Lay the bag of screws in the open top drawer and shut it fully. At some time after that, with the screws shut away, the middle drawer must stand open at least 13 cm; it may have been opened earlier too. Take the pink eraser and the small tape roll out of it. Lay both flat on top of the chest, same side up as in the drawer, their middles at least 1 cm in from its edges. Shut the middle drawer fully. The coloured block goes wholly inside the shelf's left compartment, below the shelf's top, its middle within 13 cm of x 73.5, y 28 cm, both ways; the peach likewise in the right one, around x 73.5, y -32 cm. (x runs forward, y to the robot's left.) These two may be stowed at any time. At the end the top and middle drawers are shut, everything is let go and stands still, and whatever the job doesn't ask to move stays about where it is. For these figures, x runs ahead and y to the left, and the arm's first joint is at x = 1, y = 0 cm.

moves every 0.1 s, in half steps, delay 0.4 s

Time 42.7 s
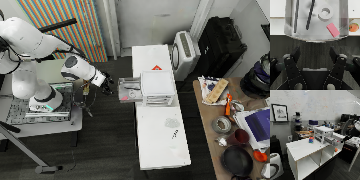C563 R465748376550587503508499400066e361616369

R643528489502508557500
R608562500504508551500
R574584507506506549500
R541594509505506541500
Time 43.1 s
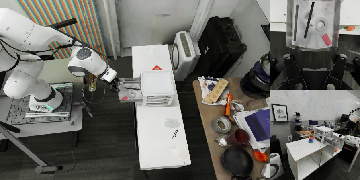C563 R476739373534594500510497401066e358616373

R520592508502504535500
R510576501501502523500
R503560497499502516500
R499536501499502510500
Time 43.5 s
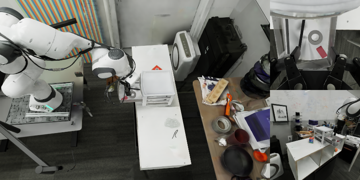C563 R491746370512599499508498400066e381621363

R497514506499502507500
R497500509
R497496509
R496496510
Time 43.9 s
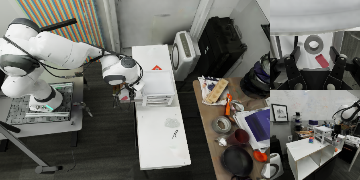C563 R493758369502600501507501400066e393627357

R495496509
R495496509
R494496506
R494496503
